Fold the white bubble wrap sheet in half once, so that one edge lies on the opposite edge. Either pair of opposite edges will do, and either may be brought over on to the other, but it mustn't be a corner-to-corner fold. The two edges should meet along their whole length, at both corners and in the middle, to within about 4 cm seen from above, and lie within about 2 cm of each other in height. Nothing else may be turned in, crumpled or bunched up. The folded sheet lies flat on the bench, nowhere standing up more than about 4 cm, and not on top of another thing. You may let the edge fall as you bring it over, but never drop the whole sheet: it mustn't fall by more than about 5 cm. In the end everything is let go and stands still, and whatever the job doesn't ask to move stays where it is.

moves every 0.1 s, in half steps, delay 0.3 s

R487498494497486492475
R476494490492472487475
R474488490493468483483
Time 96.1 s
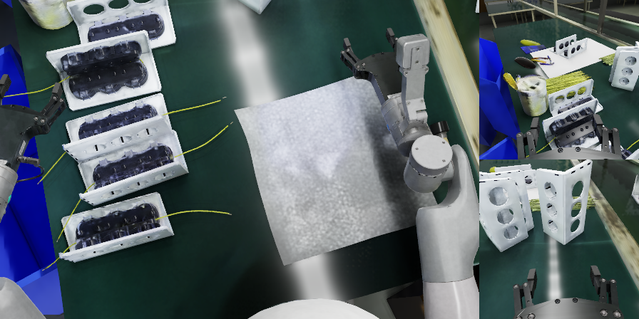C576 R557739365478528593597500523071e584733224 L423705332517526595598500482071e442734213

R474486490493468483500
R471490487491468483500
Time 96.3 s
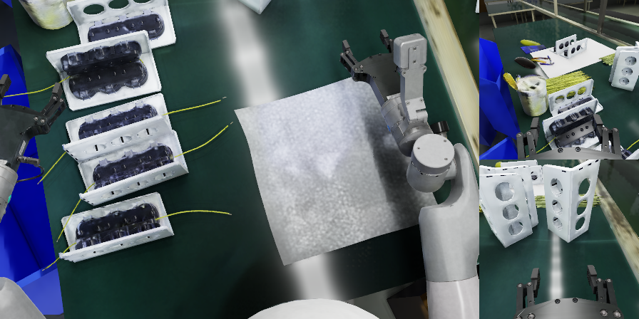C576 R555739364472531591595498530056e587732225 L423705332517526595598500482071e442734213

R474488488493468483500
R472492489493468483500
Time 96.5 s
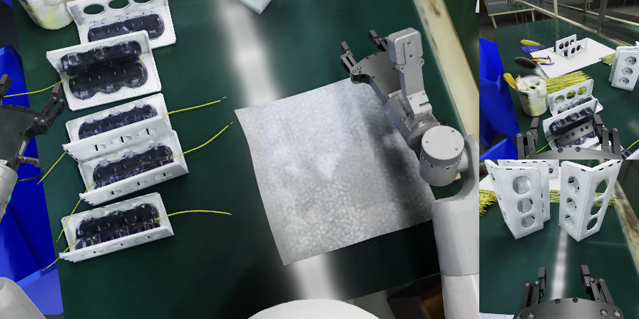C576 R552739363464536586591493541046e592730228 L423705332517526595598500482071e442734213

R474496490493468481500
R474496490493466481500
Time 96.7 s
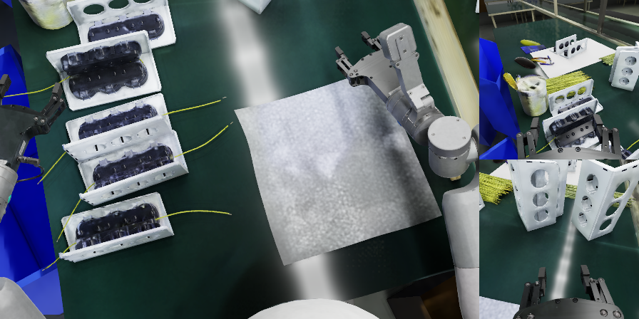C576 R549738361456541580585490552046e598727232 L423705332517526595598500482071e442734213

R476496490493468483500
R476500492491468483500
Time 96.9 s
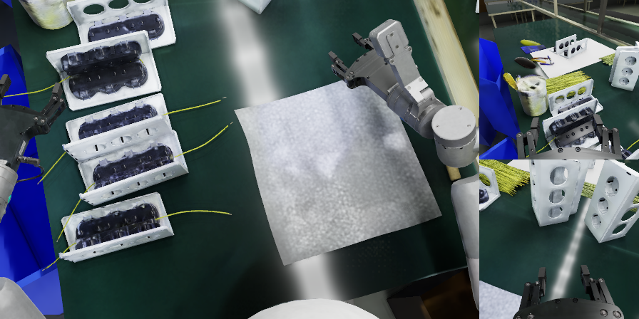C576 R546738360450546573578487562046e603724236 L423705332517526595598500482071e442734213

R474502490491468481500
R476502492493468481500
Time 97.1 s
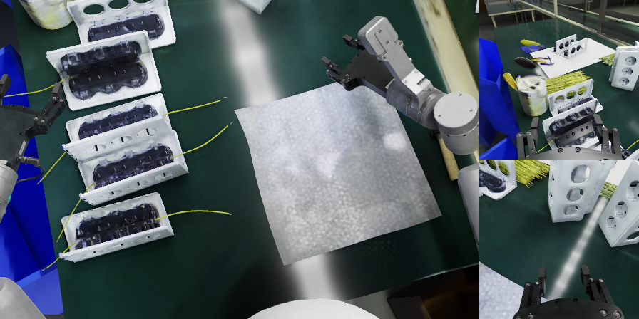C576 R542737358443553563566484573046e608719243 L423705332517526595598500482071e442734213

R476504492493468483500
R479510494493468483500
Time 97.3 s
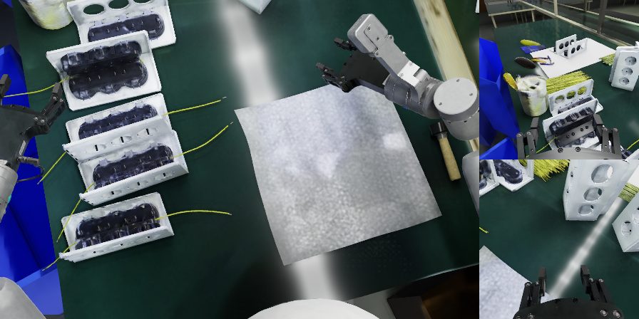C576 R540738357440557556558484580046e610717247 L423705332517526595598500482071e442734213

R479512494493468483500
R481514493493468483500
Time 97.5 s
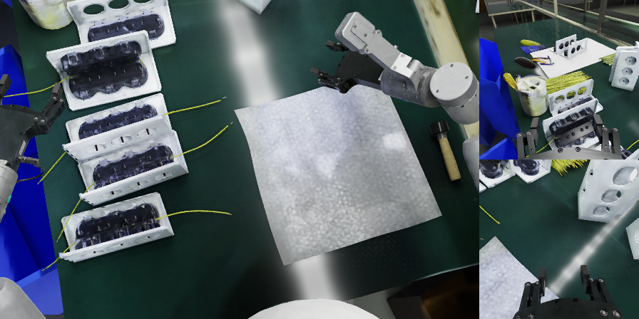C576 R537739355437563546547484587046e611713252 L423705332517526595598500482071e442734213

R483516495493468483500
R481520497493468483500
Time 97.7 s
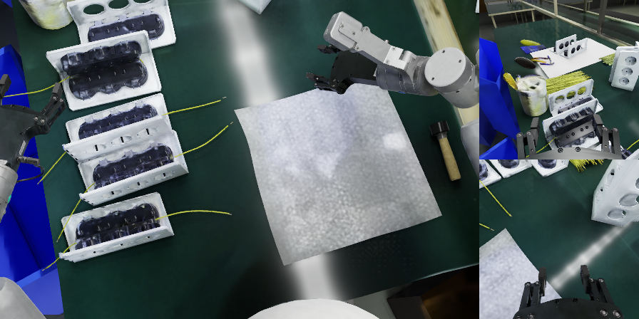C576 R534740354436568537536484592046e611709258 L423705332517526595598500482071e442734213

R484522499493468483500
R487524498491468483500e476452557
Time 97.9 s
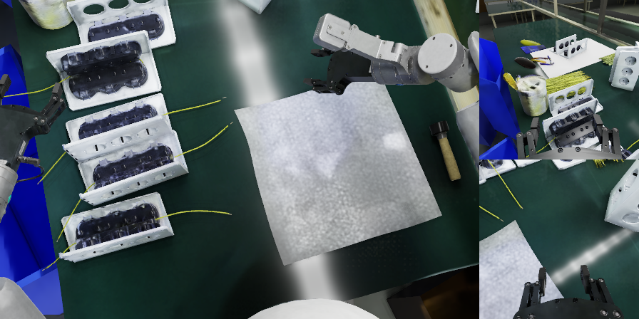C576 R533742352436572527523485596046e610706263 L423705332517526595598500482071e442734213

R489526498491468483500e474448558
R496524503493472483500
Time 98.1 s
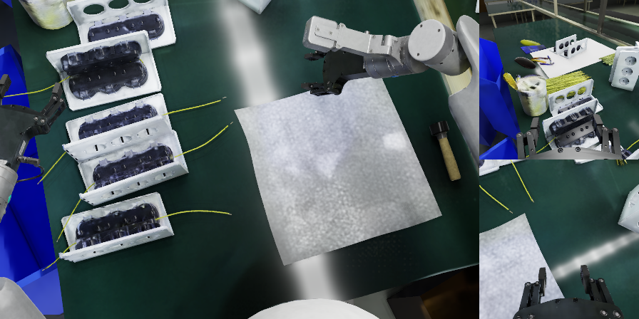C576 R531746351439578515508487599046e607701270 L423705332517526595598500482071e442734213

R494520501494476487500
R496516501496480491500
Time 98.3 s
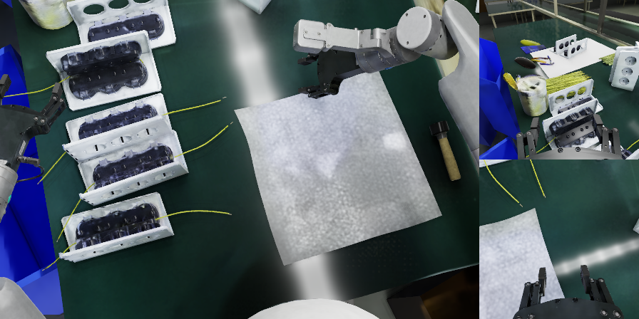C576 R530749351443582505495491599046e604697276 L423705332517526595598500482071e442734213

R498508502499490494500e490466522
R498508502497490494500e492462524
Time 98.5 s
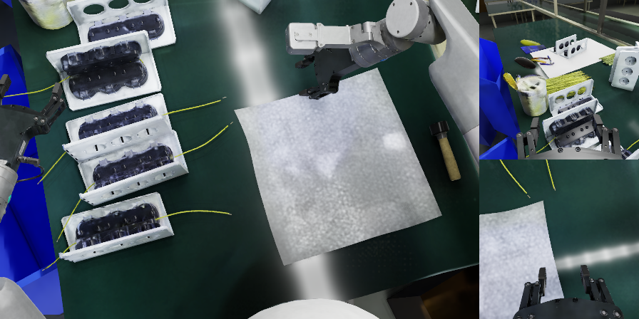C576 R529751350446584498486494599046e601695280 L423705332517526595598500482071e442734213

R509512504498486490500
R500514502496486491500
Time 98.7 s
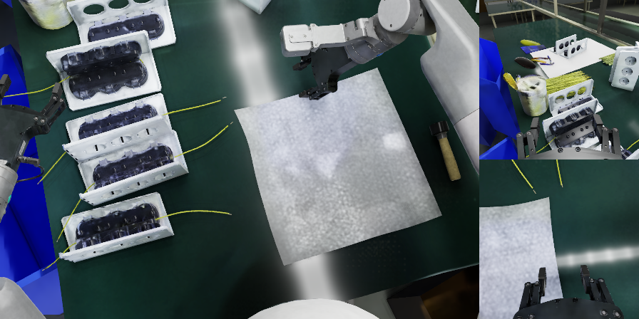C576 R528752350447585494482495598046e599692282 L423705332517526595598500482071e442734213

R498514500496486491500
R500510502497490494500e477468520
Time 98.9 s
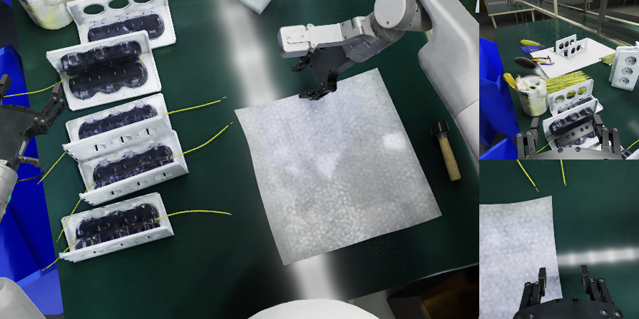C576 R529753350450586492478496597046e598689284 L423705332517526595598500482071e442734213

hold
R505500503
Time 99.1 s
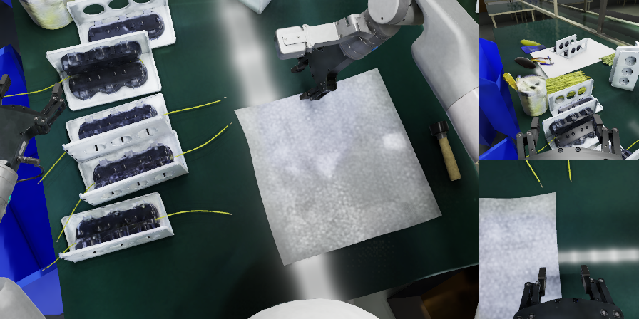C576 R529755350453587488473499596046e595688286 L423705332517526595598500482071e442734213

hold
hold
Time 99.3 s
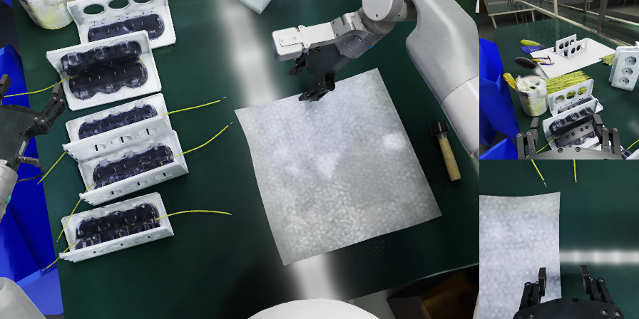C576 R529756350454588486470500595046e593685288 L423705332517526595598500482071e442734213

hold
hold
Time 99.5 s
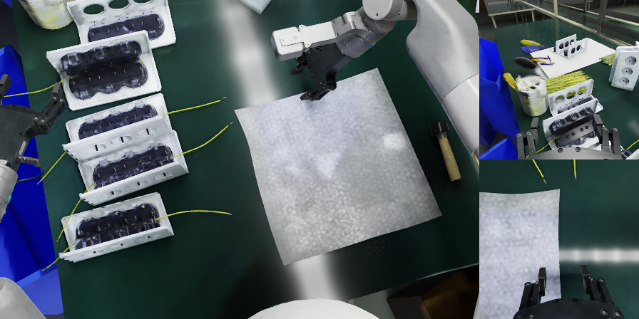C576 R529755350455588486470500595046e593685288 L423705332517526595598500482071e442734213

R504506499
R506510499
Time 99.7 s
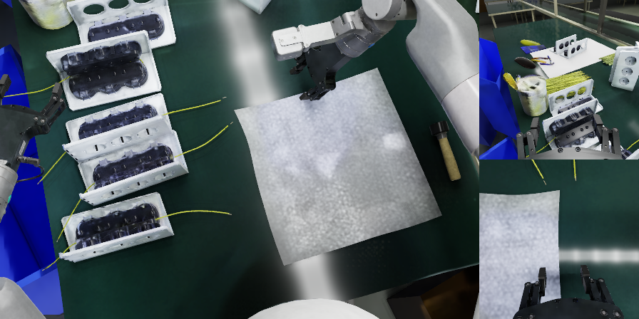C576 R529755350455588486470500595046e593685288 L423705332517526595598500482071e442734213

R508514497500498500500
R506516497e501486504
R504518499e499482506
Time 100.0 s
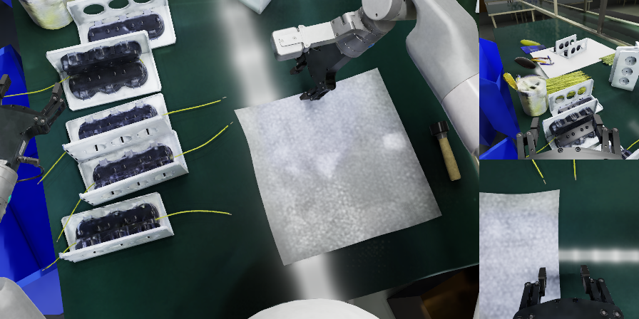C576 R529756350455588486470500595046e593685288 L423705332517526595598500482071e442734213

R509516503
R504514501
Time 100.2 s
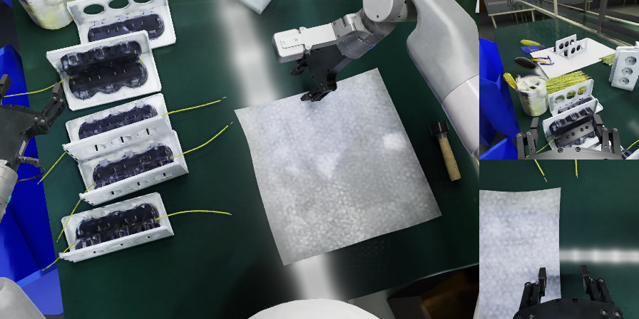C576 R529757350454588485469500595046e593684288 L423705332517526595598500482071e442734213

R498514498
R497518496
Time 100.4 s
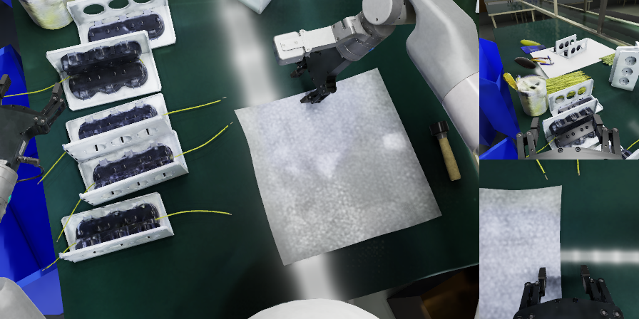C576 R530759350455588486469500595046e593683288 L423705332517526595598500482071e442734213

R499518496e495490505
R500518498e495488507
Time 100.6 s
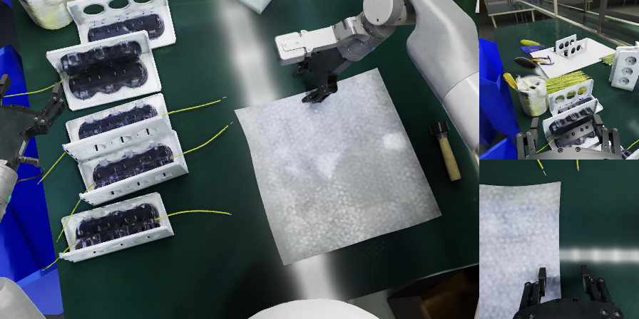C576 R530760351455588486469500595046e592683289 L423705332517526595598500482071e442734213

R504516501
R498514500
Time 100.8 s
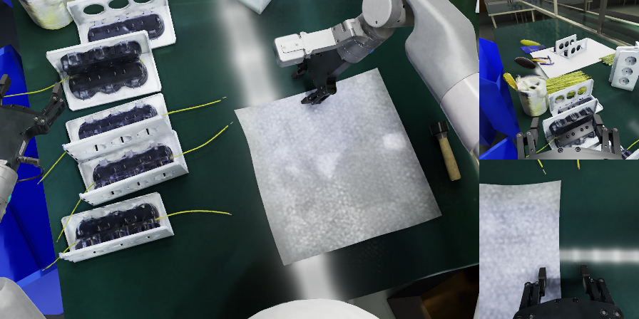C576 R529762350454588485470500595046e592683289 L423705332517526595598500482071e442734213

R498516498
R500500500
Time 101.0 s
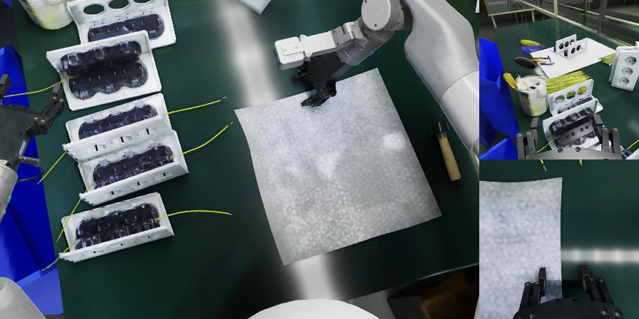C576 R530764350455588486469500595046e591682289 L423705332517526595598500482071e442734213

R500500500
R500500500
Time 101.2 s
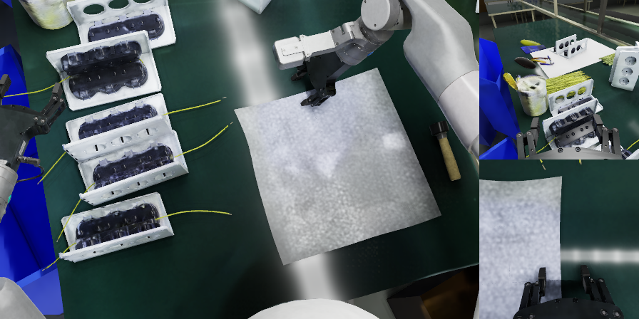C576 R530764351455588486469499595046e591682289 L423705332517526595598500482071e442734213

hold
hold
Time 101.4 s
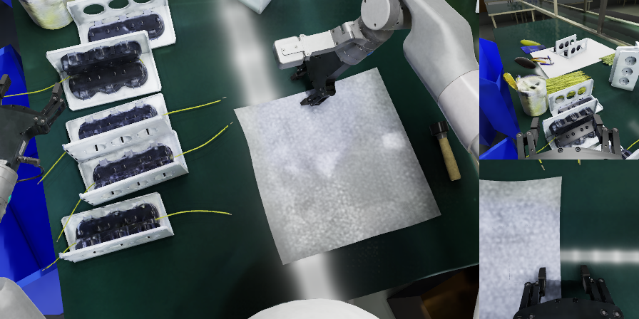C576 R530764351455588486469500595046e590682289 L423705332517526595598500482071e442734213

hold
R500500498500500500460
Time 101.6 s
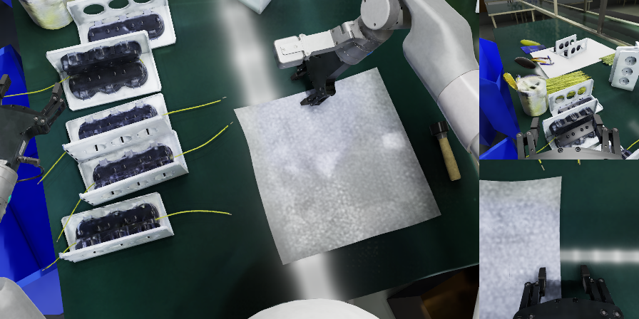C576 R530764351455588486469500595046e590682289 L423705332517526595598500482071e442734213

R500500498500500500460
R502500502500500500466
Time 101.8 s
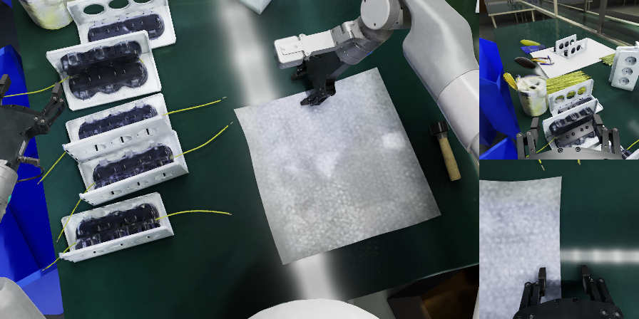C576 R530764351455588486469500595046e590682289 L423705332517526595598500482071e442734213

R502500500500500500486
R500500498500500500492
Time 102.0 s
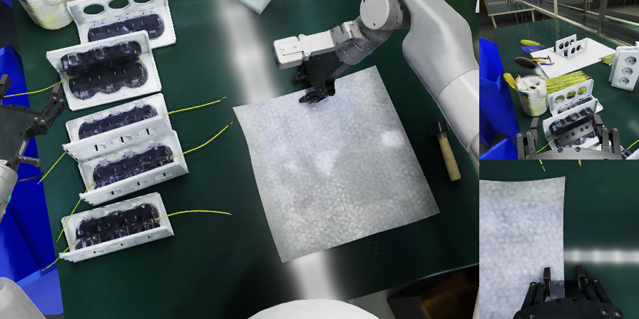C576 R530764351455588485469500595024e590682289 L423705332517526595598500482071e442734213

R500500500500500500492
R502500502500500500492
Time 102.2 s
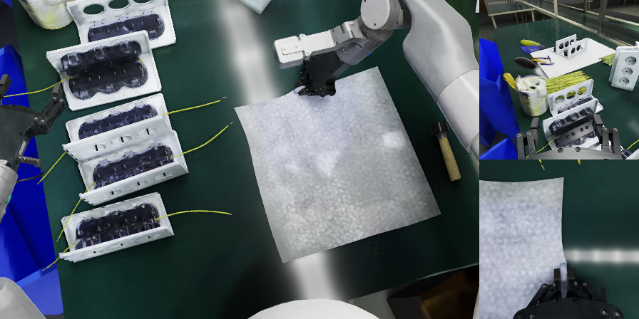C576 R530764351455588486469500595009e590682289 L423705332517526595598500482071e442734213

hold
hold
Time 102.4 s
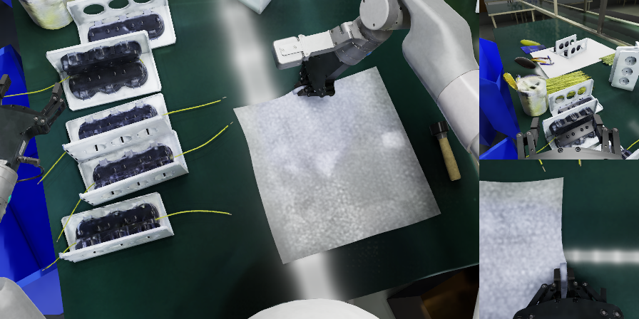C576 R530764351455588486469500595009e590682289 L423705332517526595598500482071e442734213

hold
hold
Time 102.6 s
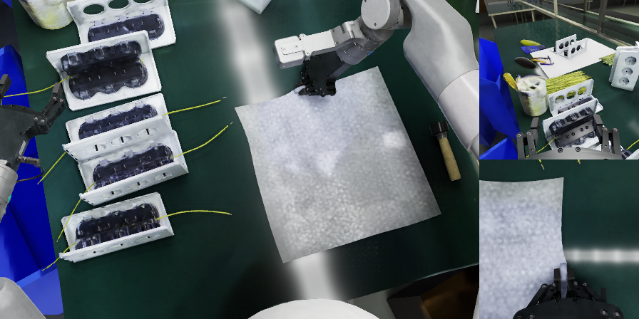C576 R530764351455588486469500595009e590682289 L423705332517526595598500482071e442734213

R500480498513500504492
R500460498524500508492
R510434490528500509492
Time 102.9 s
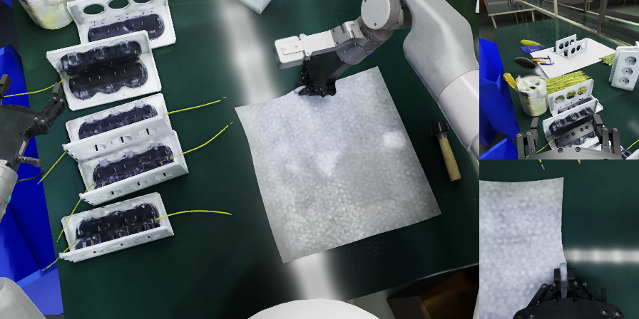C576 R530764351455588486469500595009e591682289 L423705332517526595598500482071e442734213

R509420482528500511492
R516410463526500510492
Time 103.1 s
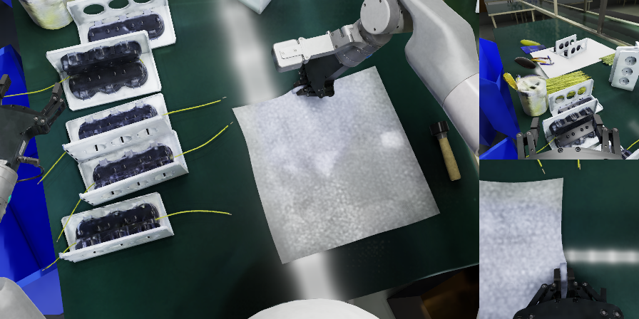C576 R529762350453588491469494595009e596681288 L423705332517526595598500482071e442734213

R521408447524500508492
R526416430519500507492
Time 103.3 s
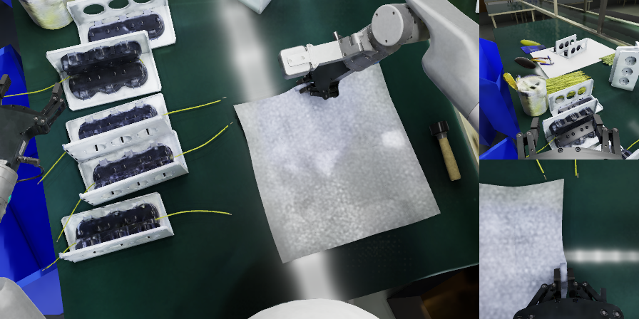C576 R530755349450587499469483594009e605679283 L423705332517526595598500482071e442734213

R529428422515500503492
R527450424507500503492
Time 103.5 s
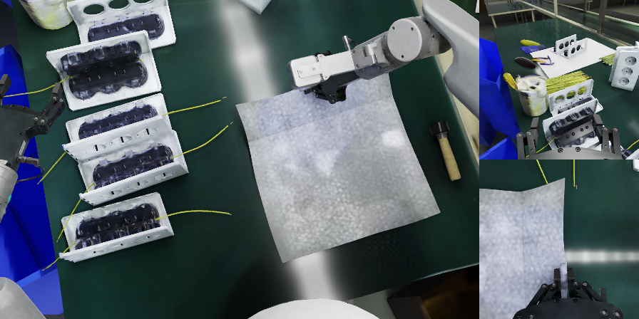C576 R532746345448585507470474592009e615676277 L423705332517526595598500482071e442734213

R525466433
R525474437
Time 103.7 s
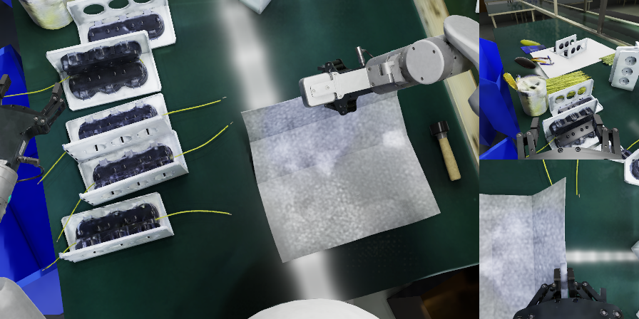C576 R535737335446583513470467590009e625672268 L423705332517526595598500482071e442734213

R525484433500502498492
R525492433498502498492
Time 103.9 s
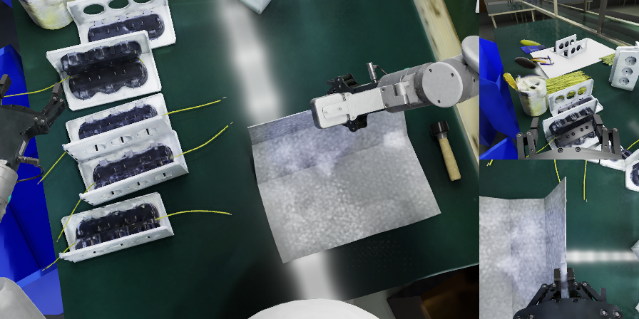C576 R537734329446583513470466589008e629670263 L423705332517526595598500482071e442734213

R522496431494500499492
R525506433491500497492
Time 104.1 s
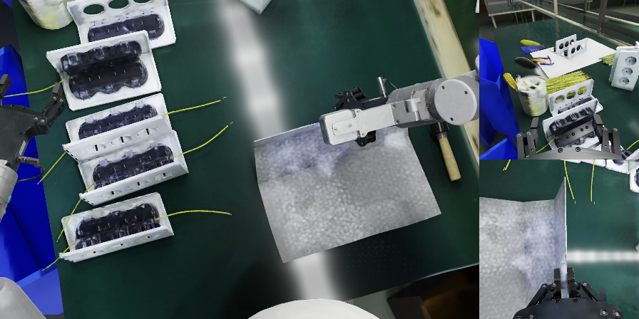C576 R539732323446583513470466589008e632669257 L423705332517526595598500482071e442734213

R524516431491502497492
R524520431489502498492
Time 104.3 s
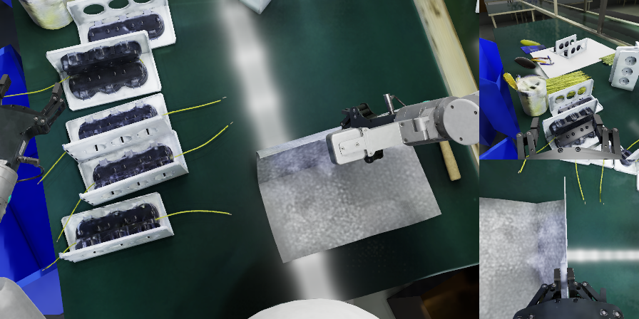C576 R541731316446583513470467590008e635667252 L423705332517526595598500482071e442734213

R515512459494502499492
R513520461491500497492
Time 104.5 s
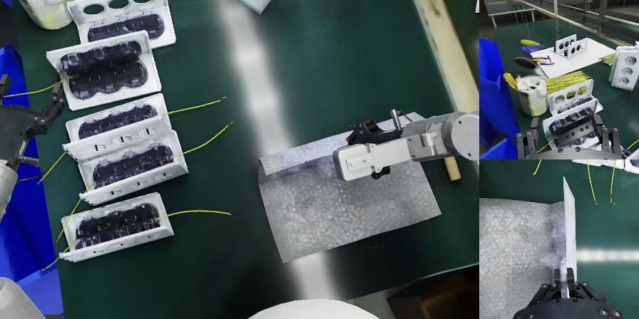C576 R543732309447584510470470590008e637666247 L423705332517526595598500482071e442734213

R517532448489500496492
R521540437487500496492
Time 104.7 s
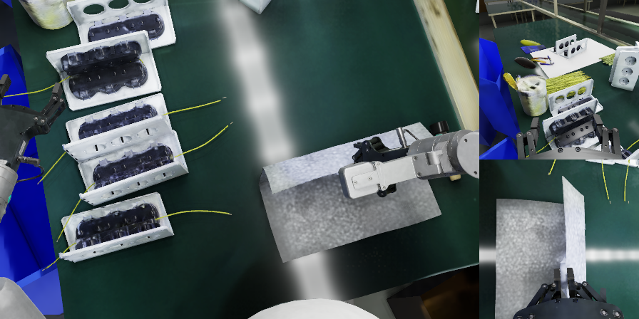C576 R545733303448585508470473591008e638665243 L423705332517526595598500482071e442734213

R520548444485502497492
R519556450485502495492
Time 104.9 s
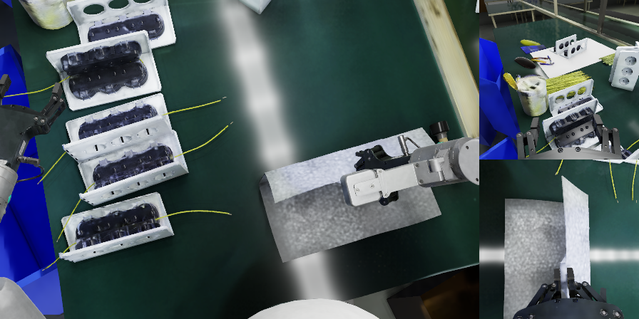C576 R547736299448585505470476592008e639664241 L423705332517526595598500482071e442734213

R516556452485500495492
R511534470491500497492
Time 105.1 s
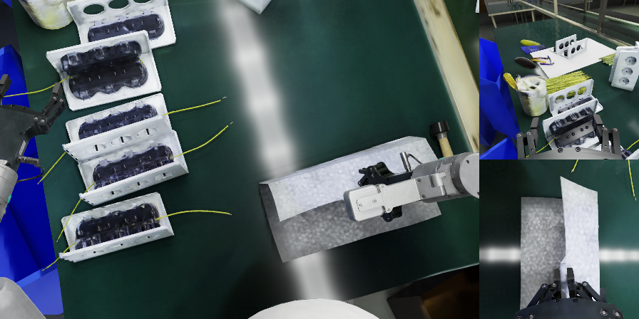C576 R549740293449586502469480593008e640664238 L423705332517526595598500482071e442734213

R507534481491500497492
R507540484491502497492
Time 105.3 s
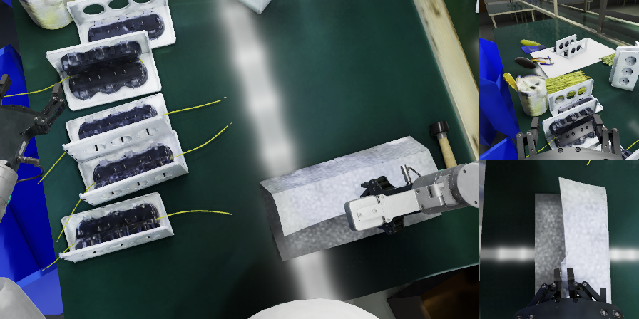C576 R550745288451587497469486594008e640664238 L423705332517526595598500482071e442734213

R507540482491502497492
R506526487493500497492
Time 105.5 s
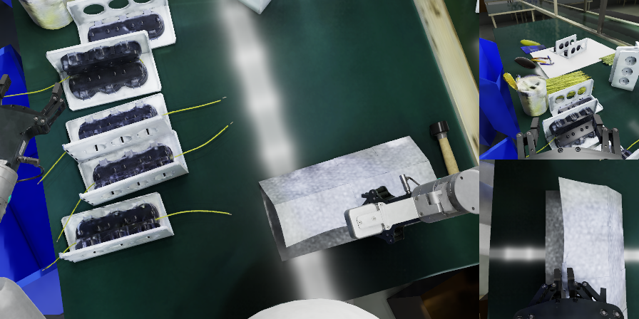C576 R551749285452587494469489594008e640665238 L423705332517526595598500482071e442734213

R503522491494500499492
R501522496494500499492
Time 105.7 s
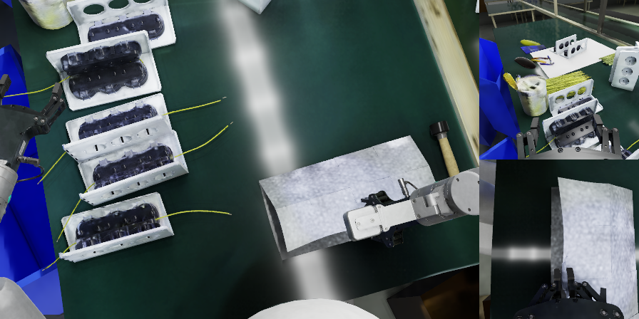C576 R552753283453588492469492595008e639665239 L423705332517526595598500482071e442734213

R501522496
R501518496496500499492
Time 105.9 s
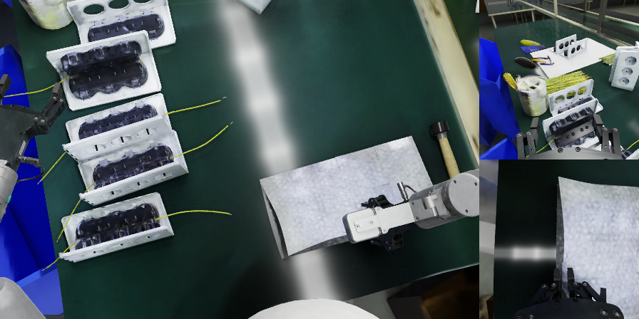C576 R552755282453588490469494595008e639666240 L423705332517526595598500482071e442734213

R501516496
R502514498
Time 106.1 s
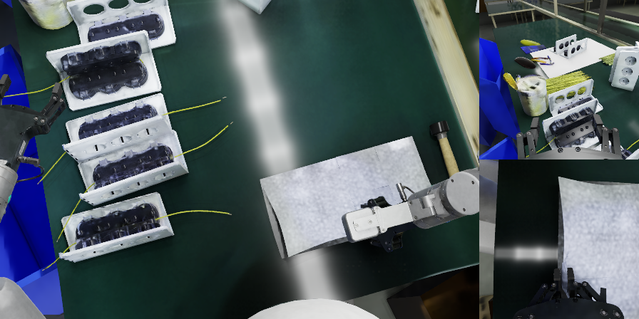C576 R552757282454588488469496595008e639667241 L423705332517526595598500482071e442734213

R502516498498500498492
R502514498
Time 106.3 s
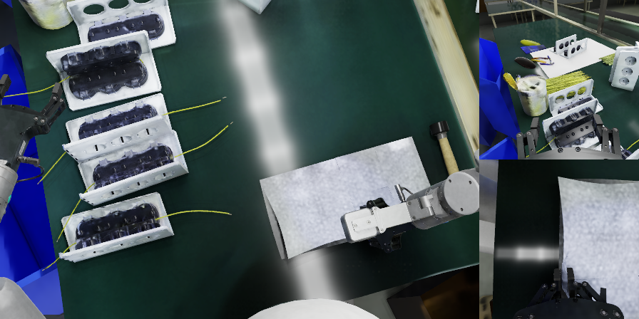C576 R552759282454588487469497595008e639667241 L423705332517526595598500482071e442734213

R500508498
Re500510498
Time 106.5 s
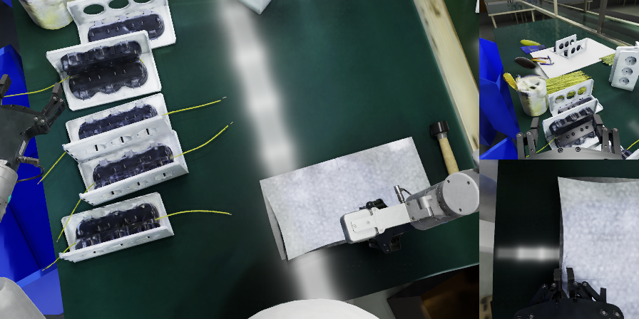C576 R552760281454588487469498595008e638668242 L423705332517526595598500482071e442734213

hold
hold
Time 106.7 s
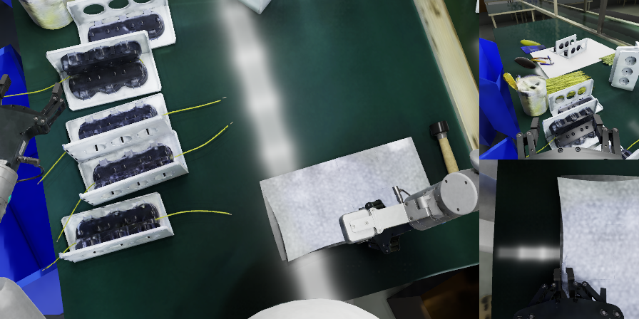C576 R552761281454588486469499595008e638668243 L423705332517526595598500482071e442734213

hold
hold
